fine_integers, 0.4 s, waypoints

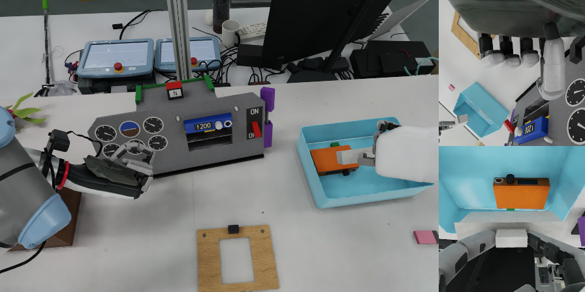R 546 -448 189, 55 -1 -84, -6 100 -5, 36, tips -6 79 237, -4 137 227, -24 81 150, -42 83 144, -64 89 139. L 606 104 174, 74 -66 -13, -40 -27 -88, 0, tips 8 117 216, 3 130 219, 19 91 151, 38 92 152, 53 88 140. Camera 216 -44 794, 53 -4 -85, -6 -100 1
54642,-44795,18908,-1013,25620,-381,3581,-636,7893,23687,-403,13655,22698,-2365,8079,14961,-4232,8328,14416,-6425,8851,13906,60574,10416,17447,-13565,17346,-18917,0,826,11690,21599,338,12970,21871,1851,9118,15137,3755,9191,15179,5269,8832,14049

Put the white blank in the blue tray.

52614,-44337,10371,-1201,28053,230,0,-627,7884,23690,-403,13646,22696,-2364,8079,14960,-4231,8328,14416,-6425,8851,13906,60568,10417,17444,-13568,17350,-18916,0,829,11635,21641,346,12908,21839,1850,9120,15131,3755,9192,15179,5269,8832,14049
